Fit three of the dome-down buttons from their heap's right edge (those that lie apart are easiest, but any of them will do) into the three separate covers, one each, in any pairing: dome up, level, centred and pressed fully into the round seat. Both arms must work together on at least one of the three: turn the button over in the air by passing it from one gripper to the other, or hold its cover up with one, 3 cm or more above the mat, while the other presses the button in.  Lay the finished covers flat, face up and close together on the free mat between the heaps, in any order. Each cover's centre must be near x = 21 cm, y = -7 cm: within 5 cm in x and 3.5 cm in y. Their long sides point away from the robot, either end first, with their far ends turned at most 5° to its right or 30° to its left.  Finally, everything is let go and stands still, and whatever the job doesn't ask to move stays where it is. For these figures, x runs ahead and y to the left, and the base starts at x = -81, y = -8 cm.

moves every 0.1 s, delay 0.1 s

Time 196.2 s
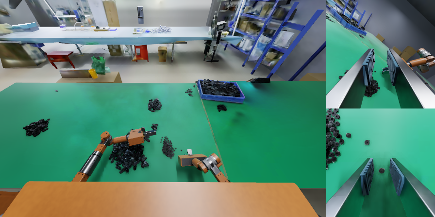C546 R545703328497587550600499507026e600654234 L488664352597498524518439423020e405651258 E500547

R501504499499500500491
R501505499499500500495
R500504500
R500504499
R500505499
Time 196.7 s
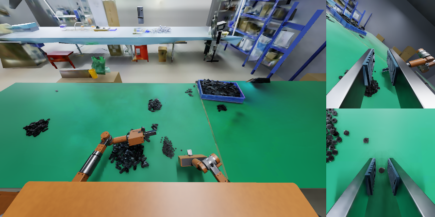C546 R545705327497587549600499507019e600654234 L488664352597498524518439423020e405651258 E500547

R500505499
R501504499
R500503499
R500503500
R500502500
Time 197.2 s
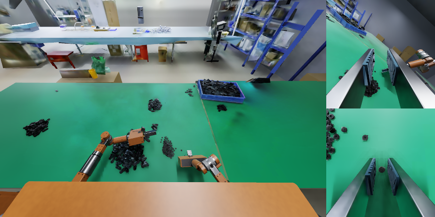C546 R545706327497587549600499507019e600654233 L488664352597498524518439423020e405651258 E500547

R500502500
R500502500
R500503500
R500503500
R500502500
